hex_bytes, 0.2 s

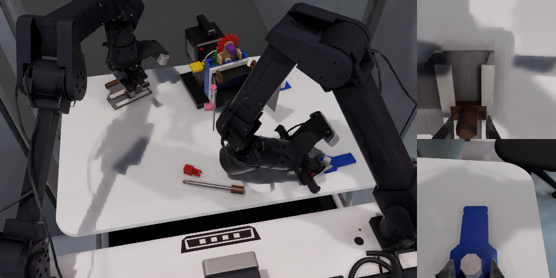R 236 679 521, 83 49 25, 29 0 -96, 24. L -194 665 733, -6 100 6, 59 8 -80, 27. Camera 698, 0 76 65, 100 0 0

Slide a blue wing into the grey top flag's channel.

80080A830800800800BAE8007FE82F800800800AFA
